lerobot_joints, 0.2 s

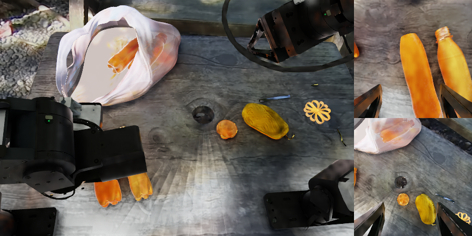R joints 27 62 72 -66 -2 -2, 228 -186 267, 48 28 -83, 50 -87 -1, 65. L joints -80 75 45 -61 -27 -81, 108 138 89, 43 10 -90, 4 -99 -10, 73. Camera -83 -1 550, 51 -7 -86, -7 -100 3
{"right_j1.pos": 27.0, "right_j2.pos": 61.6, "right_j3.pos": 72.1, "right_j4.pos": -66.5, "right_j5.pos": -2.0, "right_j6.pos": -2.2, "right_grip.pos": 67, "left_j1.pos": -79.8, "left_j2.pos": 75.3, "left_j3.pos": 44.6, "left_j4.pos": -60.8, "left_j5.pos": -26.5, "left_j6.pos": -80.7, "left_grip.pos": 74}

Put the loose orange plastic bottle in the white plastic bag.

{"right_j1.pos": 27.0, "right_j2.pos": 61.6, "right_j3.pos": 72.1, "right_j4.pos": -66.5, "right_j5.pos": -2.0, "right_j6.pos": -2.2, "right_grip.pos": 68, "left_j1.pos": -88.3, "left_j2.pos": 77.7, "left_j3.pos": 47.2, "left_j4.pos": -64.8, "left_j5.pos": -22.7, "left_j6.pos": -103.2, "left_grip.pos": 75}
